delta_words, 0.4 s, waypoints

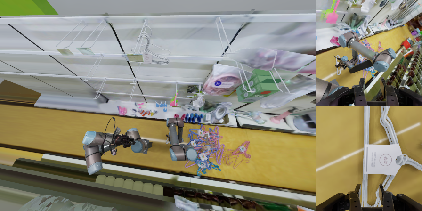R 95 1827 67, -9 98 -18, 85 -2 -53, 41. L -253 767 1, 70 71 -8, 55 -61 -58, 36. Camera 1898, -6 92 38, 100 6 0

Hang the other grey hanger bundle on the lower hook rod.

R left 2 up 2 near 3 tipaway 1 cw 1 tipleft 1 close 1 L right 0 open 1
